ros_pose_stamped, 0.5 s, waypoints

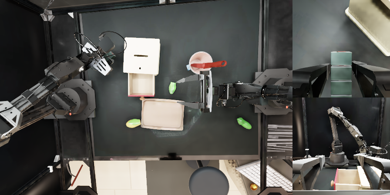R 33 -29 228, 0 99 17, 100 0 0, 66. L 192 280 45, 22 -27 -94, -77 -63 0, 36. Camera 97 20 901, -11 10 -99, -5 -99 -10
right_pose: {position: {x: 0.0327, y: -0.0288, z: 0.2275}, orientation: {x: -0.455, y: -0.456, z: -0.542, w: 0.540}}
right_gripper: {position: 0.0665}
left_pose: {position: {x: 0.1919, y: 0.2799, z: 0.0452}, orientation: {x: 0.890, y: -0.421, z: 0.159, w: 0.076}}
left_gripper: {position: 0.0358}

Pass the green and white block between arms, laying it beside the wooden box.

right_pose: {position: {x: 0.0325, y: -0.0288, z: 0.2276}, orientation: {x: -0.454, y: -0.456, z: -0.542, w: 0.541}}
right_gripper: {position: 0.0672}
left_pose: {position: {x: 0.1947, y: 0.2814, z: 0.0307}, orientation: {x: 0.892, y: -0.417, z: 0.156, w: 0.075}}
left_gripper: {position: 0.0000}
